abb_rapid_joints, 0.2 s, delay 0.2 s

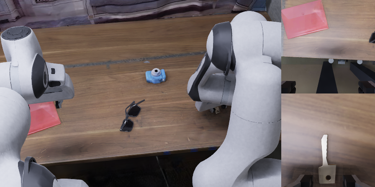R joints -7 26 -4 -142 8 167 12, 450 -354 23, 0 -1 -100, 24 -97 0, 36. L joints 1 -38 1 -160 0 120 45, 323 259 297, -2 -1 -100, 4 -100 1, 78. Camera -350 52 1148, 63 -8 -78, -13 -99 0
T_ROB_R: MoveAbsJ [-7.3,25.6,-4.4,-141.9,7.9,167.3,12.2], vmax, fine, tool0;
T_ROB_R: g_MoveTo 35.9;
T_ROB_L: MoveAbsJ [0.9,-38.1,1.1,-159.6,0.0,120.3,44.7], vmax, fine, tool0;
T_ROB_L: g_MoveTo 78.0;

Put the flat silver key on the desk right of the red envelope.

T_ROB_R: MoveAbsJ [-7.9,27.8,-3.6,-140.9,8.3,168.5,11.9], vmax, fine, tool0;
T_ROB_R: g_MoveTo 37.4;
